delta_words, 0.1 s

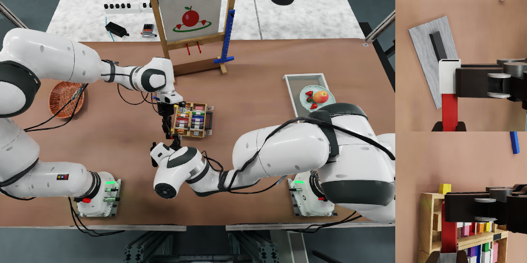R -106 790 264, -1 70 71, -1 -71 70, 17. L -156 795 284, 1 71 -70, 1 -70 -71, 12. Camera 928, -1 93 36, 100 1 0

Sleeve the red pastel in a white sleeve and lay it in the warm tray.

R left 12 tipaway 0 close 17 L close 12
